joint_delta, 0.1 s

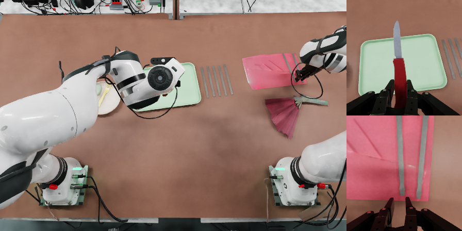R joints -3 20 -12 -135 11 153 -35, 489 -666 47, -1 0 -100, 20 -98 0, 25. L joints -133 21 74 -130 7 148 -68, 361 56 215, 45 1 -89, 1 -100 0, 27. Camera -97 12 1028, 36 1 -93, 0 -100 -1

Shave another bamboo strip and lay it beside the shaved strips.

R501549506537509513510499 L500500500500500500500473
